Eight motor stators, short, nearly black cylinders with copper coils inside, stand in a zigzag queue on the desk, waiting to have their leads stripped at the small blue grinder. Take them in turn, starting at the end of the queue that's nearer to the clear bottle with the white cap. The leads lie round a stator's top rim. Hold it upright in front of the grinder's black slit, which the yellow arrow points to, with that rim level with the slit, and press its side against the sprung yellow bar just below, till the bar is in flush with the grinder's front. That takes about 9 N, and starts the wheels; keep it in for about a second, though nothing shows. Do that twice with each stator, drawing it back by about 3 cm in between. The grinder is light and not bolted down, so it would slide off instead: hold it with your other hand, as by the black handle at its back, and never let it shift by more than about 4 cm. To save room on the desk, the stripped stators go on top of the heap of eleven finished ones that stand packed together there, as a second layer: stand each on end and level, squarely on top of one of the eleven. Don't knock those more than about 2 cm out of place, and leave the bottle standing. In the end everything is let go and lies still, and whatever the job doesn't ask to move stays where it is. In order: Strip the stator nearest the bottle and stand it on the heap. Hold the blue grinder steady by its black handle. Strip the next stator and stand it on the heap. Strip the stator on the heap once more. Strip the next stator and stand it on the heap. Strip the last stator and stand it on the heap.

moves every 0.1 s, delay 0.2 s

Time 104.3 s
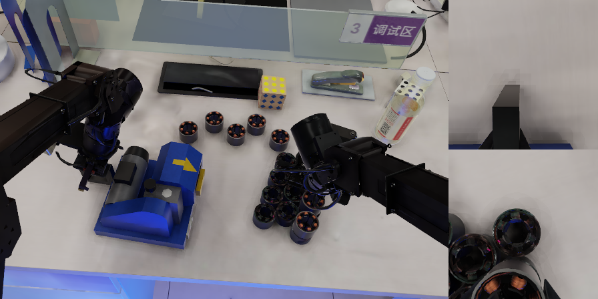C554 R556666350519588543592499462044 L444667355468595505516500599014

L514504494497502494490
L514504495497502494490
L514504495497502494490
R499503498 L514504494497502494490
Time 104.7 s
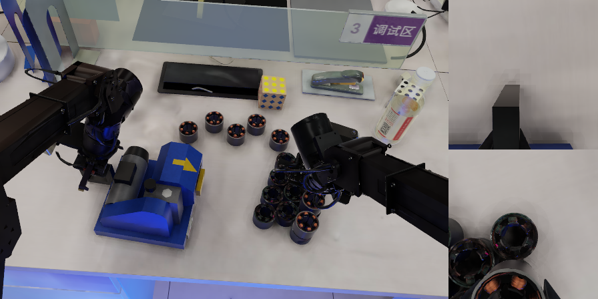C554 R556665351520588544592499461044 L444667355468595505516500599014

R498505497 L514504495497502494490
R499506497 L514504495497502494490
R499505499 L514504494497502494490
R499503500500500500514 L514504495497502494490
R499502500500500500514 L514504495497502494490
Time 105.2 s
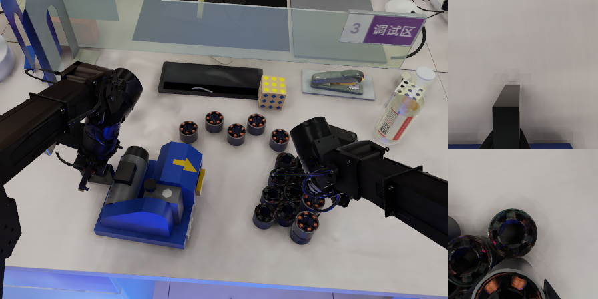C554 R556667350520588544592499460044 L444667355468595505516500599014

R499502499500499500510 L514504494497502494490
R499503498 L514504495497502494490
R499503497 L514504495497502494490
R499503497 L514504494497502494490
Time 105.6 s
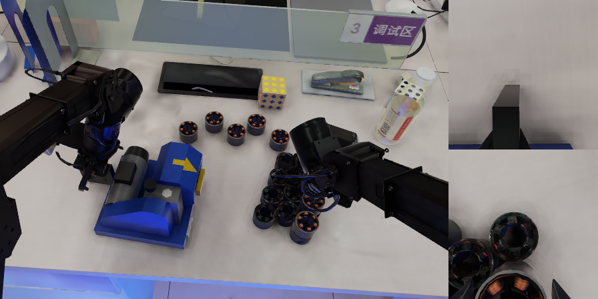C554 R556667351520587545592500460056 L444667355468595505516500599014

R499495498 L514504495497502494490
R499487498 L514504495497502494490
R499473499499494500500 L514504494497502494490
R498465499499488500500 L514504495497502494490
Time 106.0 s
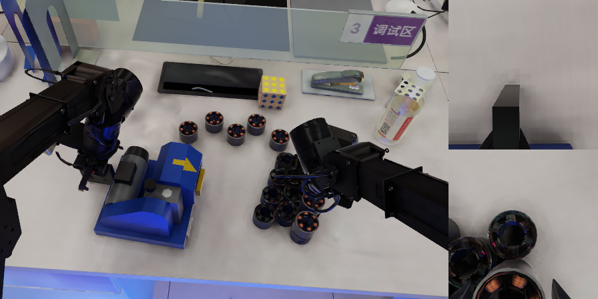C554 R556666350520587545592499460056 L444667355468595505516500599014

R495473506498483500500 L514504495497502494490
R493485514498481500500 L514504494497502494490
R486501527498477500500 L514504495497502494490
R480511539498474500500 L514504495497502494490
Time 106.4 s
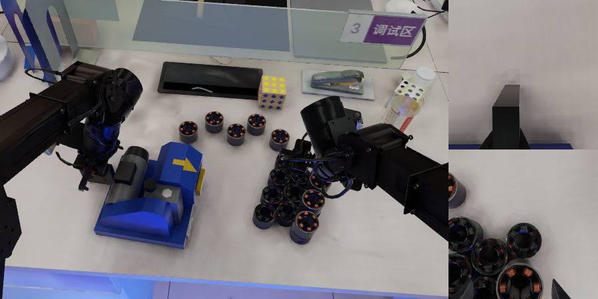C554 R555654353513587548596500474056 L444667355468595505516500599014

R475516549499470500500 L514504494497502494490
R473515553500468500500 L514504495497502494490
R477516544500471501500 L514504495497502494490
R482518533500474501500 L514504494497502494490
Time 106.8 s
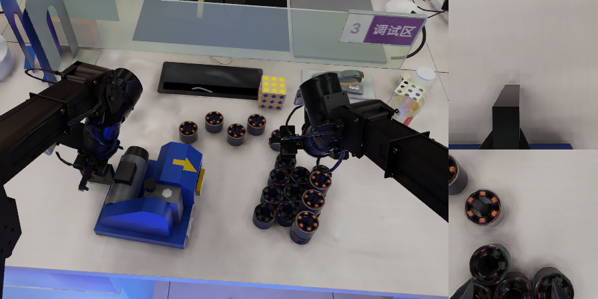C554 R548658368498588548600499505056 L444667355468595505516500599014

R489517517500481501500 L514504495497502494490
R493515507501486501500 L514504495497502494490
R495508503501492501500 L514504494497502494490
R497504501500496502500 L514504495497502494490
